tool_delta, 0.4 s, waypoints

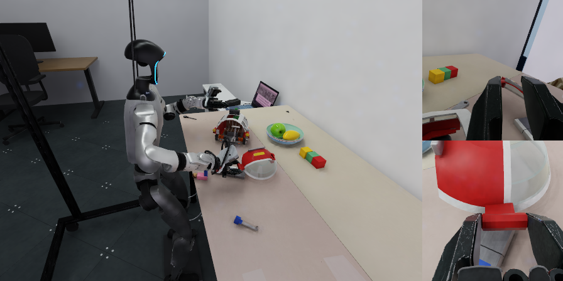R 110 521 644, 85 41 33, 22 30 -93, 36. L 69 380 918, 73 -18 -66, -68 -27 -68, 17. Camera 587, 0 53 85, 100 0 0

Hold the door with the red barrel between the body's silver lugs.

R516434506522509510464 L502537522487511493499
